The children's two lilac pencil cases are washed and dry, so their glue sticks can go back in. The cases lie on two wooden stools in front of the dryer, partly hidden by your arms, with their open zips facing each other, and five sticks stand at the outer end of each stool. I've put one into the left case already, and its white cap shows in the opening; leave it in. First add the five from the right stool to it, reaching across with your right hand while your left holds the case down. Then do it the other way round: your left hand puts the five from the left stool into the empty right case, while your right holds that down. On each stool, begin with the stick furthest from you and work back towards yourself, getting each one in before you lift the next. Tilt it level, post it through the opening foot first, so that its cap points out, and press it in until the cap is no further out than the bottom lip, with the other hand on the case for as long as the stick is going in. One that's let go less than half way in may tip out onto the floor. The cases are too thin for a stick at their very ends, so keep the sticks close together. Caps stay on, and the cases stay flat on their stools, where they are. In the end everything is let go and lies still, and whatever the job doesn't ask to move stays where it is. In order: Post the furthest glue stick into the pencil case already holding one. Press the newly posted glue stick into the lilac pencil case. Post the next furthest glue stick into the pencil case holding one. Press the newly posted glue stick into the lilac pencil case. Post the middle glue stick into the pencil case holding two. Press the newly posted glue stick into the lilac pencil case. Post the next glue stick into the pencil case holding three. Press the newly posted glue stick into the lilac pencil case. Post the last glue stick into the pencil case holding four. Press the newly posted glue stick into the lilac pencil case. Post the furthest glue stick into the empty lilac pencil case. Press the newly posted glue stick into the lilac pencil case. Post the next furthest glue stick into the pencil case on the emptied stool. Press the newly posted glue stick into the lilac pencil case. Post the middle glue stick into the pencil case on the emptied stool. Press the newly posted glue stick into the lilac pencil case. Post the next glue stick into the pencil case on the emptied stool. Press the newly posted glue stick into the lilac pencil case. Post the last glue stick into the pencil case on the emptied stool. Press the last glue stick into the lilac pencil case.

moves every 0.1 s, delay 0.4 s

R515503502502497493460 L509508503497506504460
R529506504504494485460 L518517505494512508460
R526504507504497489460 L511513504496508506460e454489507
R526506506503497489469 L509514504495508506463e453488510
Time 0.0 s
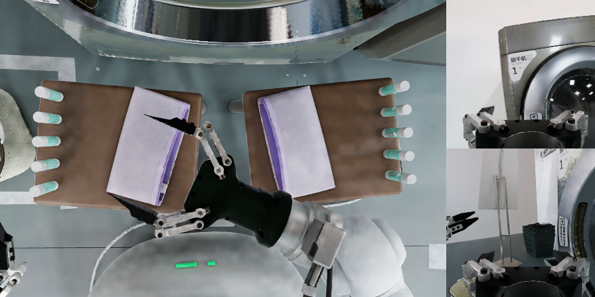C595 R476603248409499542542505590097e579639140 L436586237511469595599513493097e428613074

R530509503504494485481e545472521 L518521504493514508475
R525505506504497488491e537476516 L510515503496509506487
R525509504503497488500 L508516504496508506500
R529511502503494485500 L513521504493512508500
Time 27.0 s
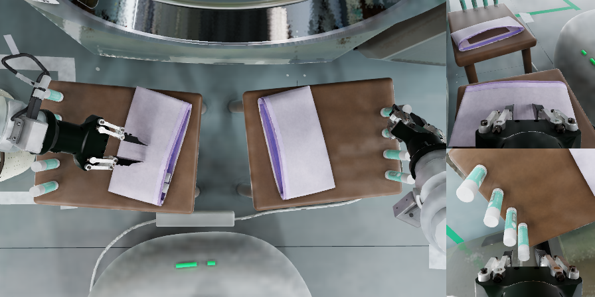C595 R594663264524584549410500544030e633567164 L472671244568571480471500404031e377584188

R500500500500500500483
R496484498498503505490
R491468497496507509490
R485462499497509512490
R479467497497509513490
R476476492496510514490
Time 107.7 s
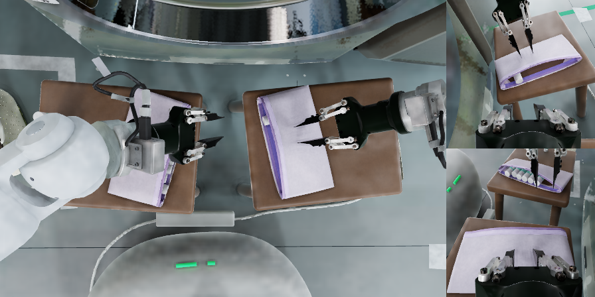C595 R545671252432571483476500597030e620573188 L508663256564575514494523403035e386589195

L468489497509511512500e490483495
L468490497509511512500e489486493
L468491496508512513500
L469490497508512513500
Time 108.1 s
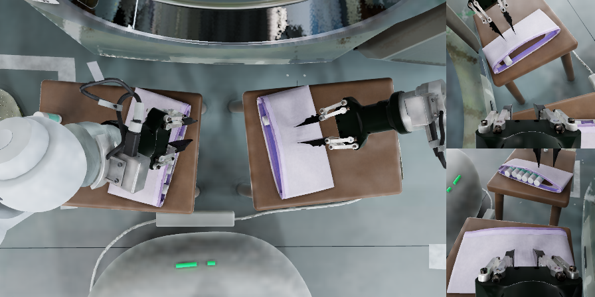C595 R545671252432571483476500597030e620573188 L496659255552584513475530408035e382579196

L468492497508511513500
L467493497508511513500
L467494497508512512500
L467495498508512512500
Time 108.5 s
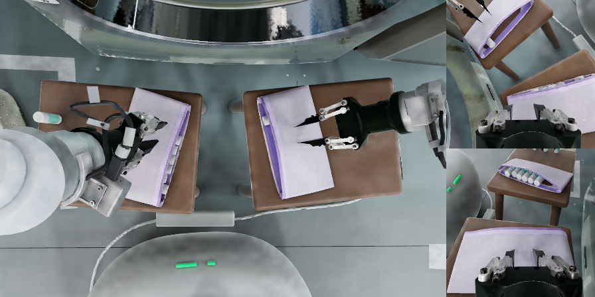C595 R545671252432571483476500597030e620573188 L482655254537591517455534418035e378572194

L467496498508511513500
L467497498508511513500e490496488
L467498498508512513500e490498486
L467500498507511513500
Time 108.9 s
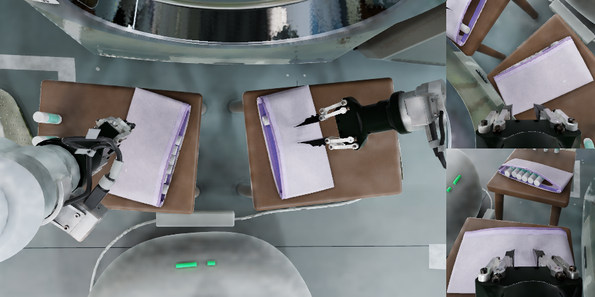C595 R545671252432571483476500597030e620573188 L466652254520595525433532433035e374565191

L467502499507511513500
L467503501508511513500
L481503498504507508500
L485505498503506506500
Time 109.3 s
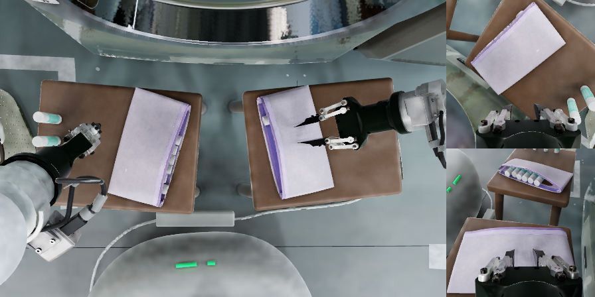C595 R545671252432571483476500597030e620573188 L452651255506594534418524448035e370562186

L481505503505507508500
L479507500504506508500
L490505498501504504500
L492506498501503503500
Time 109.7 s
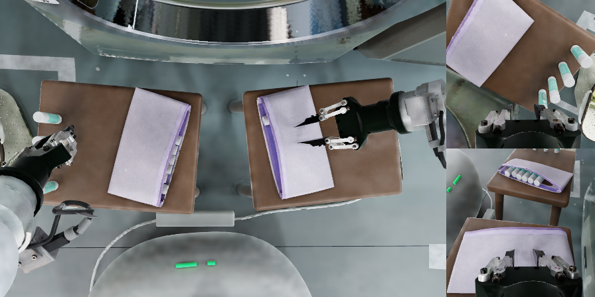C595 R545671252432571483476500597030e620573188 L441651256497590543409515462035e367561181

L491507501502504504500
L491508499501503505500
L493507499501503504500
L494506500501503503500
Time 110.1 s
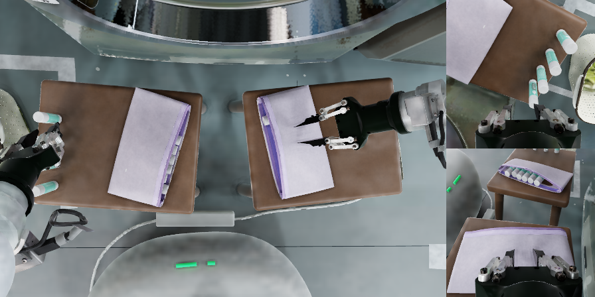C595 R545671252432571483476500597030e620573188 L435653257492587548405508469035e366561178

L493506499501502503500
L492506500502502503500
L493506499501502502500
L496504498
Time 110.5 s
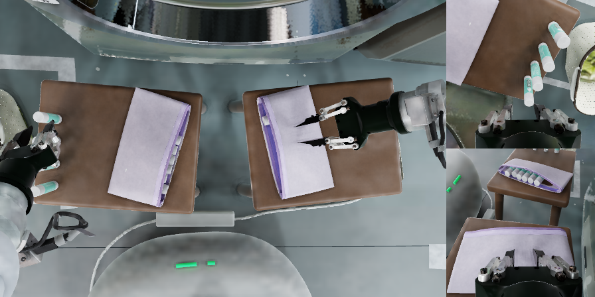C595 R545671252432571483476500597030e620573188 L432655258489585551404504474035e365561178

L498502498
L499502498
L499502498
L499502498
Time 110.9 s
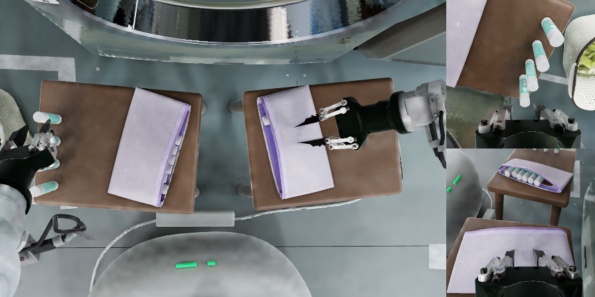C595 R545671252432571483476500597030e620573188 L430656259488584554403501477035e365562177

L499502498
L499501499
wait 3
L498506503
L498510505
L498511506
L500508506
L499507505
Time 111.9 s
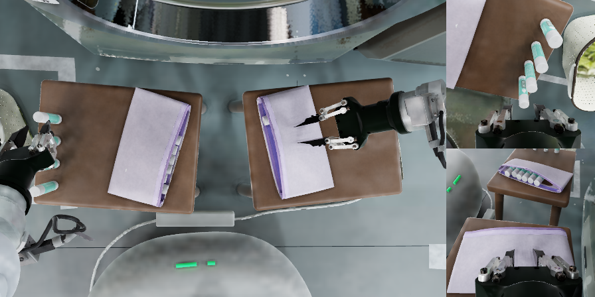C595 R545671252432571483476500597030e620573188 L429657259488584553403501477035e365562177

L500506504
L500506504
L500506504
L500505503
